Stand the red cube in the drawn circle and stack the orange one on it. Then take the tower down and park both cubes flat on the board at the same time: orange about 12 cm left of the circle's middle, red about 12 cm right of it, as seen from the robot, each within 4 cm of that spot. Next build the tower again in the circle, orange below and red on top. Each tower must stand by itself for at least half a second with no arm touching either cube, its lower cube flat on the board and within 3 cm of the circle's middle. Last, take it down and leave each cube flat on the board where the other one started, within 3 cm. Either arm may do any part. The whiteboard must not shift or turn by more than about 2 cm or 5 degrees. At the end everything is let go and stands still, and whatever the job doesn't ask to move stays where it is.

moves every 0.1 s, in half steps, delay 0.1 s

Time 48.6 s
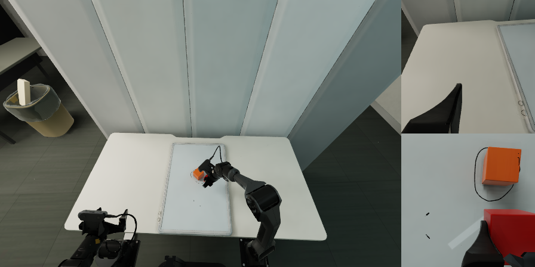C550 R513728353476595520567501574050 L410679299499555584600508496100

R511536498
R510538500504498501490
R508540500
R508536500
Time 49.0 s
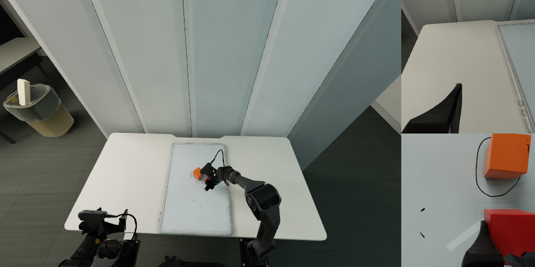C550 R514733351475594521565501576050 L410679299499555584600508496100

R508530502
R508526502
R506526501
R506526501
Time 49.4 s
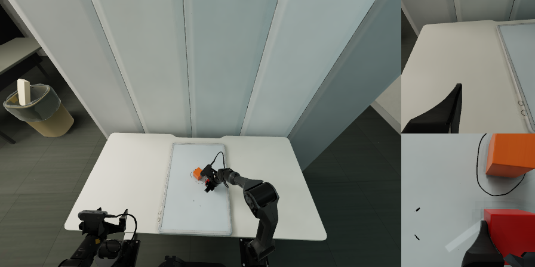C550 R514736351474594522565500576050 L410679299499555584600508496100

R506526499
R506522499
R506516499
R506510501
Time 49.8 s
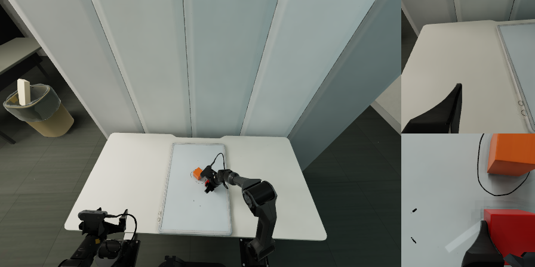C550 R514739351474594522565500576050 L410679299499555584600508496100

R506508501
R506508499
R506508499
R506508501
R504506501
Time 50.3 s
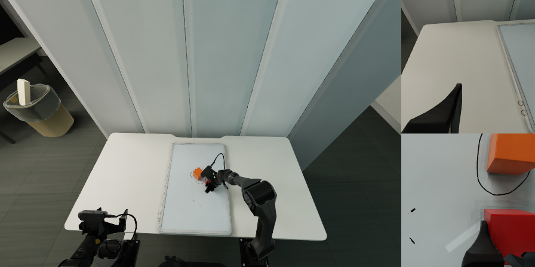C550 R515740352475594521565500576050 L410679299499555584600508496100

hold
hold
hold
R500484500498500500540
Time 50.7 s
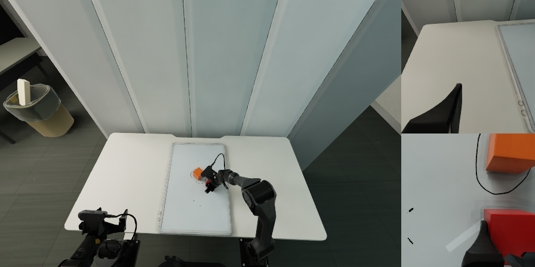C550 R515740352475594521565500576050 L410679299499555584600508496100

R500470500500500500540
R493448505498500500540
R485430513498500500522
R467436530496504497507
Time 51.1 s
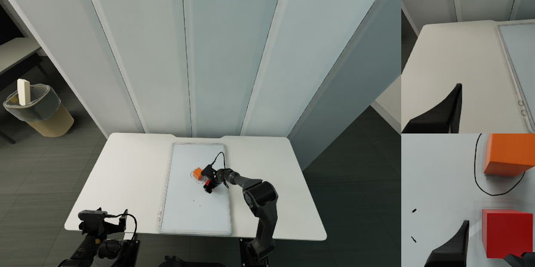C550 R515736353475594521566501575095 L410679299499555584600508496100

R452448543495508493500
R446464542493508493500
R449484538490508490500
R457496530490508490500
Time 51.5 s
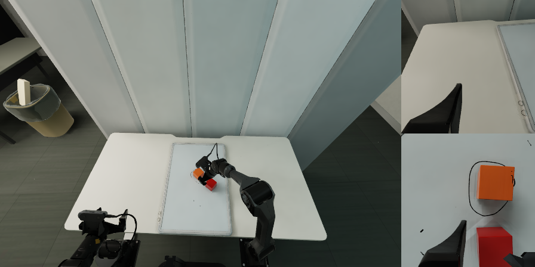C550 R508728361477595521569501572099 L410679299499555584600508496100

R464500527491506492500
R469500520493506493500
R481498510495502495500
R484498509497502495500
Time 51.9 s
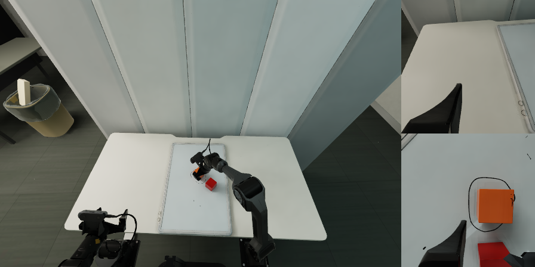C550 R502728366481596519572501569099 L410679299499555584600508496100

R484498509
R482498509
R482498507
R484498507
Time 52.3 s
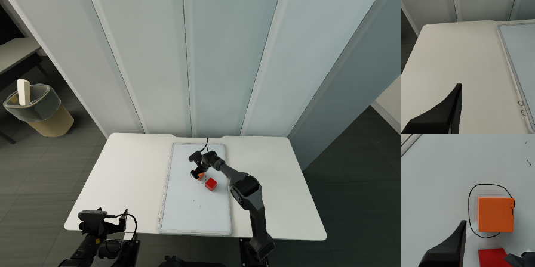C550 R500728368482597518573501568099 L410679299499555584600508496100

R484498507
R486498507
R489498502
R494498499
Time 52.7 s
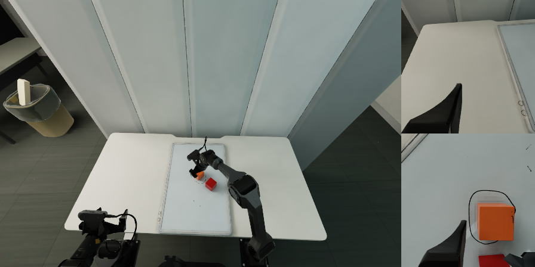C550 R498729370482597518573501568099 L410679299499555584600508496100

R495496495
R497496495
R497496495
R497496495
R496496497
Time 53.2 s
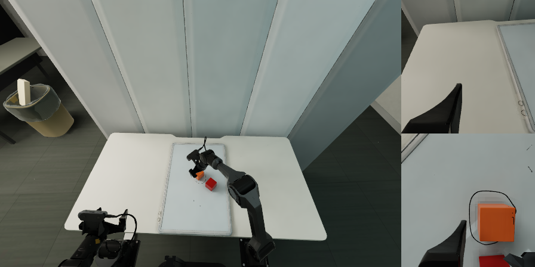C550 R497729370482597518573501569099 L410679299499555584600508496100

hold
hold
hold
hold
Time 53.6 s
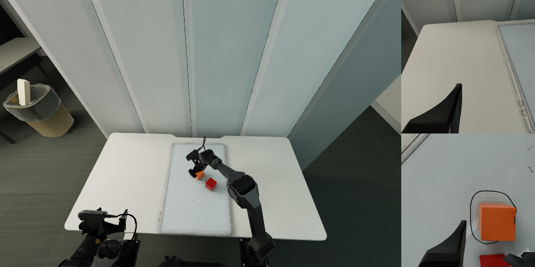C550 R497728370483597518573500569099 L410679299499555584600508496100

R498526498498500500495
R496550497498500500495
R496564497500500500490
R496566497502500500490
R498548500502500500490
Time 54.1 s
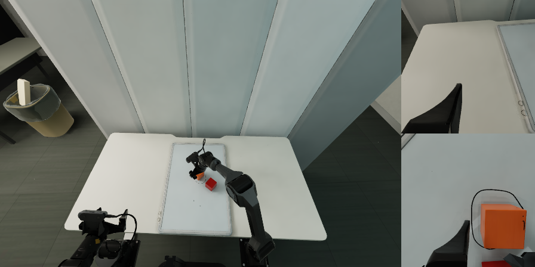C550 R497735369484597516573501569088 L410679299499555584600508496100

R498530502502500502490
R500516502502500502490
R500508502502500502490
R500506500502502502490
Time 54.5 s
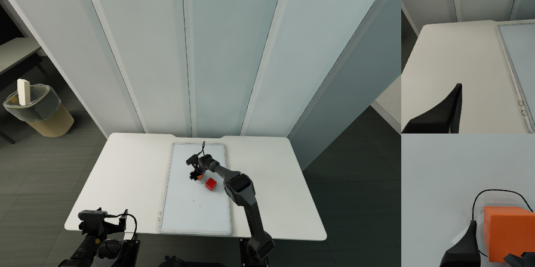C550 R496740369484597516573500569073 L410679299499555584600508496100

R502506500502502500490
R500504500502500500490
R500504500502500502490
R500504500502500502490
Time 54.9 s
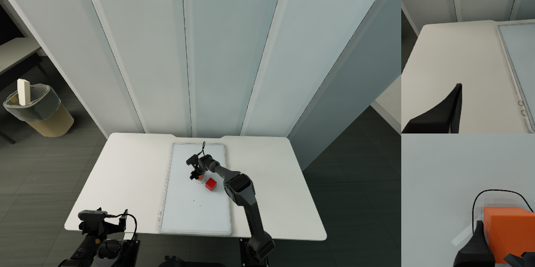C550 R496740369484597517573500569058 L410679299499555584600508496100

R500502500500500500490
R500480502500500500490
R500460502500500500490
R500432488500500500495
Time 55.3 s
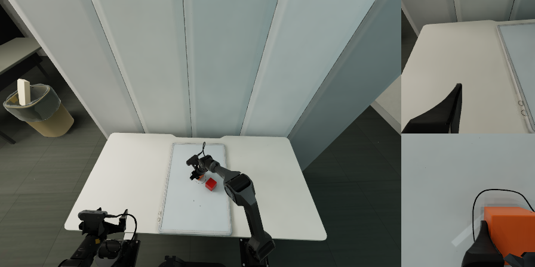C550 R497741369484597517573500569050 L410679299499555584600508496100

R499406477502500502495
R498416453502500502495
R499442428500500500505
R502466413
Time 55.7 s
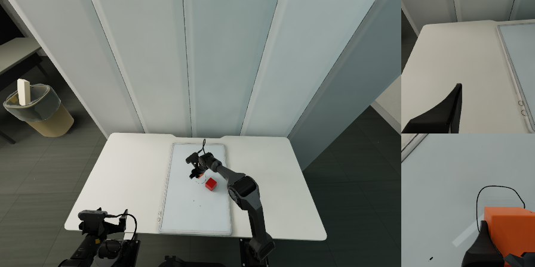C550 R496729364483597517573501569050 L410679299499555584600508496100

R503480437
R500484443
R498486438
R499486424
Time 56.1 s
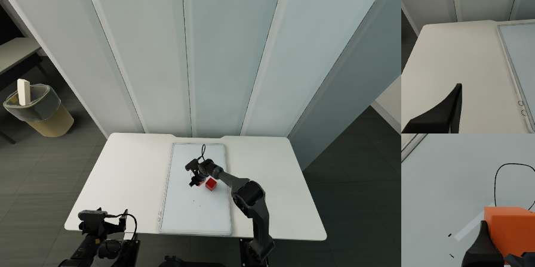C550 R497727351484598515572501569050 L410679299499555584600508496100

R497488444
R497490444
R497492436505502503500
R498494422
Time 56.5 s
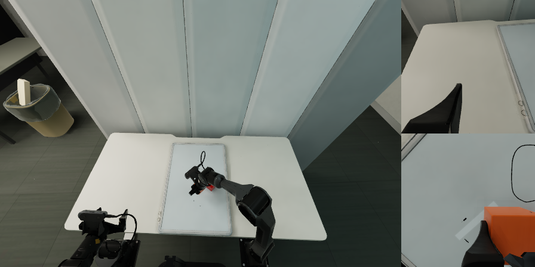C550 R497727340484598516573501569050 L410679299499555584600508496100

R497494446
R496506450
R496516448
R498518453
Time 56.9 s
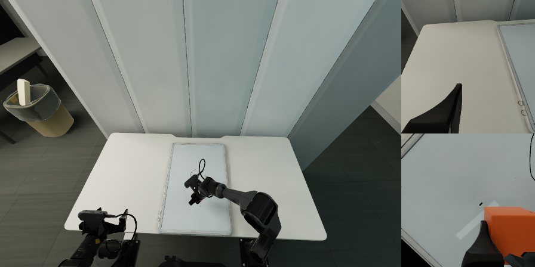C550 R497728329484597516573500569050 L410679299499555584600508496100

R497524465
R496526479
R495526485
R496528491
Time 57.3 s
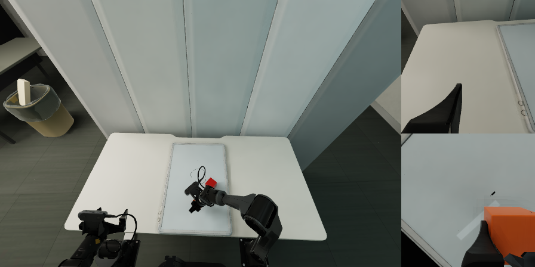C550 R498733322484597517573500568050 L410679299499555584600508496100

R497526495
R498524498
R498520500
R498518500
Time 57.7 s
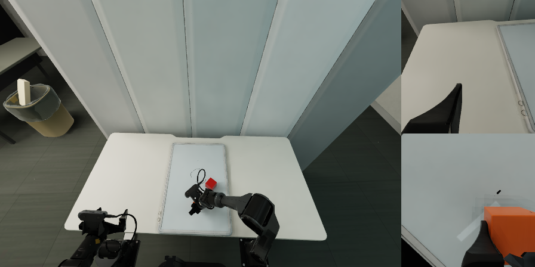C550 R497737321484597518573500568050 L410679299499555584600508496100

R498518500
R498518500
R498514500
R498508500
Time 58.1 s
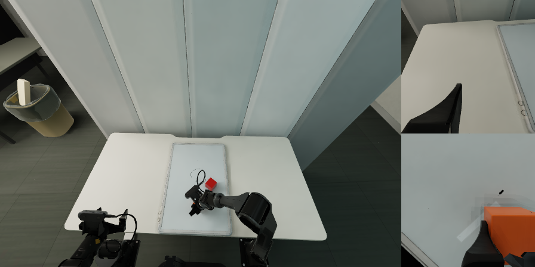C550 R497740321483597518573500568050 L410679299499555584600508496100

R500504500
hold
hold
R500488500500500500540
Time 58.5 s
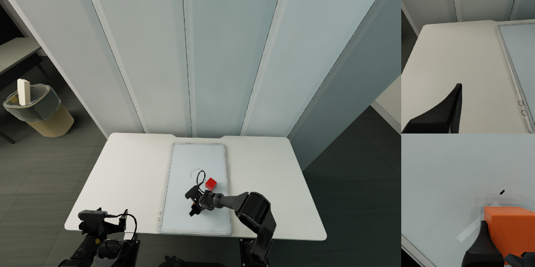C550 R497740321483597518573500568050 L410679299499555584600508496100

R500476500500500500540
R500456500500500500536
R500438498500500500517
R506418493498500500505
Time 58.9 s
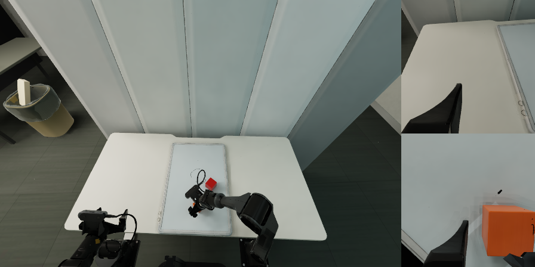C550 R498737321483597519573499568096 L410679299499555584600508496100

R513404488
R525398479
R532398472
R535412468
